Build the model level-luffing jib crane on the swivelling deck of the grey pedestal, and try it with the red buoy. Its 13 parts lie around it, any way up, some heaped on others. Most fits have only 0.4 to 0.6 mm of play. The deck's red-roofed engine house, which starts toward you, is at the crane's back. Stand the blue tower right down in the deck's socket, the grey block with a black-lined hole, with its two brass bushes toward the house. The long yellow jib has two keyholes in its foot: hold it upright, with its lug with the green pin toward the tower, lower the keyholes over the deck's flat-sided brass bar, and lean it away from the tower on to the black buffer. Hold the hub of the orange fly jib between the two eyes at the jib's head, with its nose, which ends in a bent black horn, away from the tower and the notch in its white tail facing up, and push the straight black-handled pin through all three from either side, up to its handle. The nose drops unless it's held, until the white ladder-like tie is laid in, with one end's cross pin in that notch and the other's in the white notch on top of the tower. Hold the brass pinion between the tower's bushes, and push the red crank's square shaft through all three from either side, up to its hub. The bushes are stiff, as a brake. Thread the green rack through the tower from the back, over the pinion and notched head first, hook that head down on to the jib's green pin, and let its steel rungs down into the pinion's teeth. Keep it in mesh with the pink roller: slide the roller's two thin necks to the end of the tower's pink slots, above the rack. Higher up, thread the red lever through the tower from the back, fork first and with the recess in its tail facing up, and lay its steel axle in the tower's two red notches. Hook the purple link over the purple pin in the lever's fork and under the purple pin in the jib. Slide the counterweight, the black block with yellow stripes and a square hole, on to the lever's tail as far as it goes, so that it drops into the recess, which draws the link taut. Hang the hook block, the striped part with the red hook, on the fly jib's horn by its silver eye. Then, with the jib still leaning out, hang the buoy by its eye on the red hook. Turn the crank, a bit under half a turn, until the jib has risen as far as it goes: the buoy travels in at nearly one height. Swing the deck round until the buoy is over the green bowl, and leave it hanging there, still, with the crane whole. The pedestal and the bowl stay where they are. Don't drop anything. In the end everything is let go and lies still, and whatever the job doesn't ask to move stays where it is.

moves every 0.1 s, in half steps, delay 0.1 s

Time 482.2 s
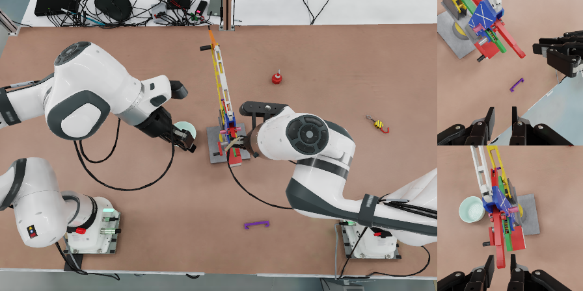C568 R510681327475591533596527499026e633600255 L474668316545588483574453452029e337603273

R531408549470556577500 L626600414541578541500
R535414545474550569500 L630612420535572535506
R537422539476544561500 L632622424531566531500
R531442525479534549500 L630632432527558523500
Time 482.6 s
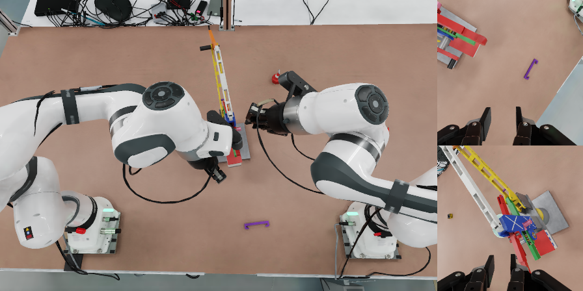C568 R515668338451581533576558470026e644603250 L491684301520597488556479420037e362597282

R524456513483526539500 L630638438523550517500
R512474500485516526500e528512489 L626646444518544511500
R504486492488508516500 L620650446516538510500
R498492488490504510500 L606652447514534508500
